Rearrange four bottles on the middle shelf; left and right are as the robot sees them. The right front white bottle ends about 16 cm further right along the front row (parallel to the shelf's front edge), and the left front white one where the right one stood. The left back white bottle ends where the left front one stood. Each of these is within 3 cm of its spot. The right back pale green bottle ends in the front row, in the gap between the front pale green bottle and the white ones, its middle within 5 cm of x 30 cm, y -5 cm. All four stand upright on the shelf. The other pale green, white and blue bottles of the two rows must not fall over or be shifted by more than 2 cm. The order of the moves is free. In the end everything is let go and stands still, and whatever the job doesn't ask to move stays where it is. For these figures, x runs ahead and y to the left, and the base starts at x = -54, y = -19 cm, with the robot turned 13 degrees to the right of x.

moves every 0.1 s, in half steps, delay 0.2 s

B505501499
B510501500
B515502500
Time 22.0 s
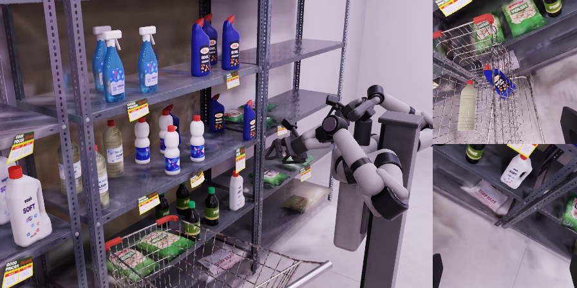C520 R618653721436565541521464591089e717651686 L549651614434563542573538557089e622652539

B518503500
B519503500
B519503500
B519503500
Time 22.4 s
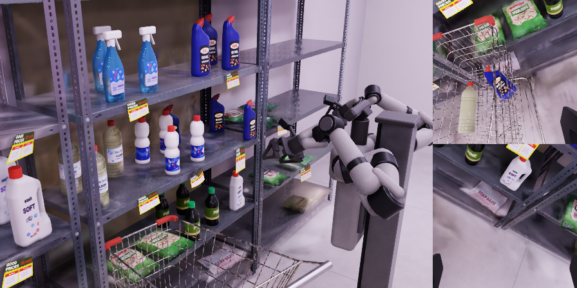C520 R615653722436565541521464591089e715651688 L546651615434563542573538557089e619652540

B519503500
B519503500
B519504500
B519504500
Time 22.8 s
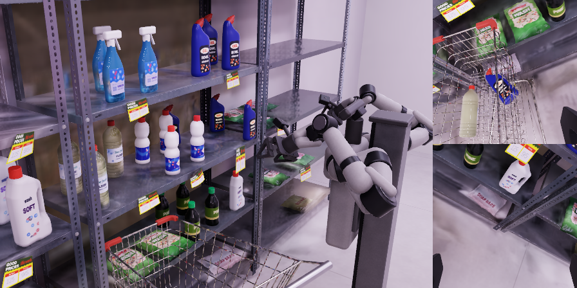C520 R611653725436565541521464591089e710651690 L541651618434563542573538557089e615652542

B519504500
B519503500
B519503500
B519503500
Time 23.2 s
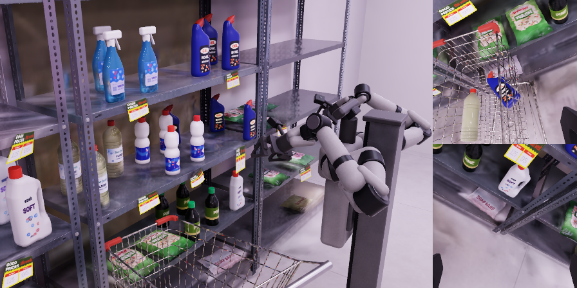C520 R606653727436565541521464591089e706651692 L537651620434563542573538557089e610652544

B519503500
B519503500
B519503500
B519503500
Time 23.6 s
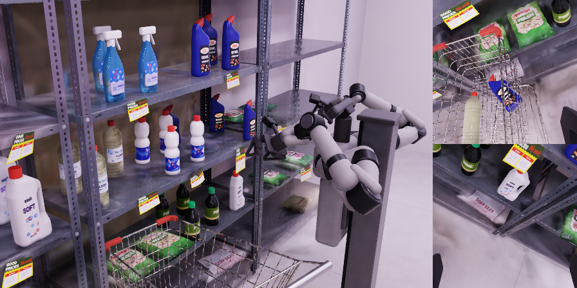C520 R602653729436565541521464591089e702651694 L533651622434563542573538557089e606652546

B519504500
B519504500
B519504500
B519503500
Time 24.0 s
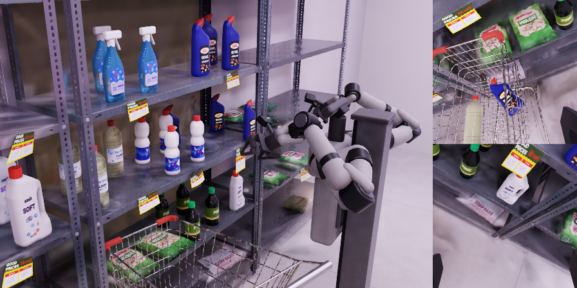C520 R597653731436565541521464591089e696651696 L528651624434563542573538557089e601652549

B519503500
B519503500
B519503500
B519503500
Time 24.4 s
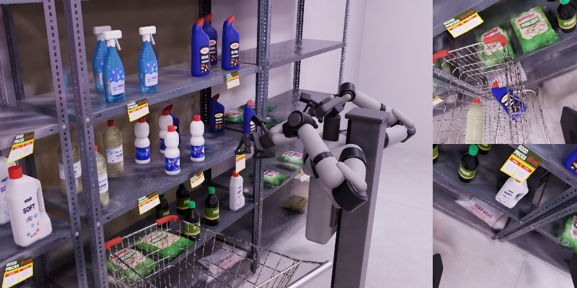C520 R592653733436565541521464591089e692651699 L523651626434563542573538557089e597652551

B519503500
B519503500
B519504500
B519504500
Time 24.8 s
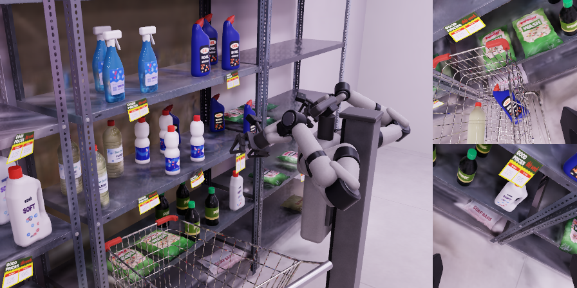C520 R588653735436565541521464591089e687651701 L519651628434563542573538557089e592652553

B519504500
B519503500
B519503500
B519503500
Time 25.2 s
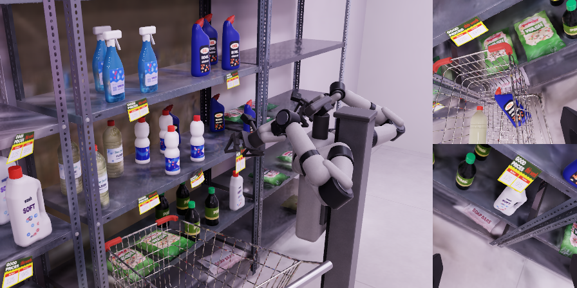C520 R583653737436565541521464591089e683651703 L514651630434563542573538557089e587652555

B519503500
B519503500
B519503500
B519503500
